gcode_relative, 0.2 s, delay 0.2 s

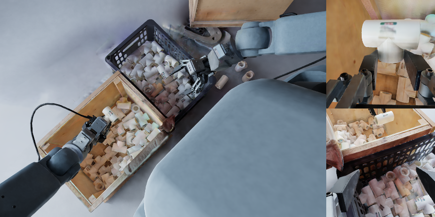R 276 -189 310, 33 70 -64, 92 -38 6, 78. L 385 69 192, 24 -59 -77, -97 -13 -21, 32. Camera 108 38 1188, 15 -15 -98, -70 -71 0

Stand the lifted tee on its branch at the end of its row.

T1 G91 G1 X6.1 Y13.5 Z1.6 A1.1 B-0.2 C2.5 S79.7
T2 G91 G1 X-2.6 Y-7.4 Z10.2 A-2.3 B-0.4 C0.7 S0.0
